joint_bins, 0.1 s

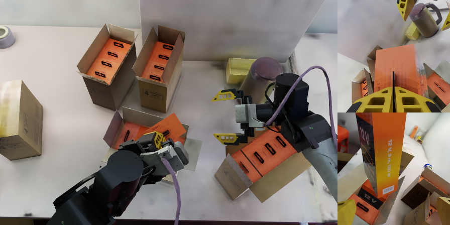R joints 23 96 100 -33 -62 -55, 329 -14 404, 4 98 -22, 87 8 49, 84. L joints -45 64 96 -54 -14 38, 240 133 464, 82 -45 -35, -57 -52 -64, 2. Camera -1 129 1022, 48 -3 -87, 0 -100 3

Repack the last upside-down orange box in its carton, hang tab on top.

125 126 128 123 133 132 228 136 132 133 124 133 117 0
